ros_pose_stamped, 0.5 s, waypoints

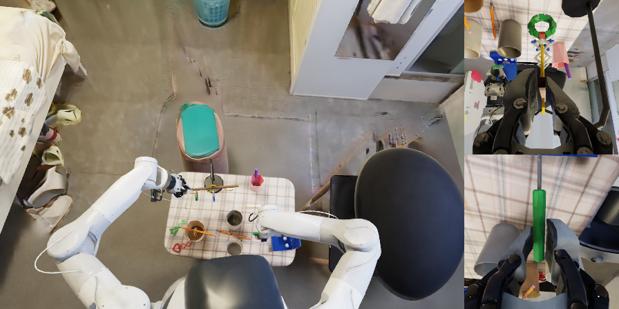R 326 -123 108, -1 1 -100, -98 -20 0, 13. L 455 198 246, 8 -50 -87, 99 15 0, 8. Camera 77 6 1433, 42 2 -91, 7 -100 2
right_pose: {position: {x: 0.3264, y: -0.1233, z: 0.1081}, orientation: {x: -0.775, y: 0.632, z: 0.007, w: 0.003}}
right_gripper: {position: 0.0127}
left_pose: {position: {x: 0.4546, y: 0.1980, z: 0.2460}, orientation: {x: 0.628, y: 0.734, z: -0.169, w: 0.197}}
left_gripper: {position: 0.0076}

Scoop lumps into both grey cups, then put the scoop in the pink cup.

right_pose: {position: {x: 0.3110, y: -0.1223, z: 0.1088}, orientation: {x: -0.771, y: 0.636, z: 0.032, w: 0.026}}
right_gripper: {position: 0.0000}
left_pose: {position: {x: 0.4539, y: 0.1979, z: 0.2454}, orientation: {x: 0.628, y: 0.734, z: -0.173, w: 0.194}}
left_gripper: {position: 0.0000}
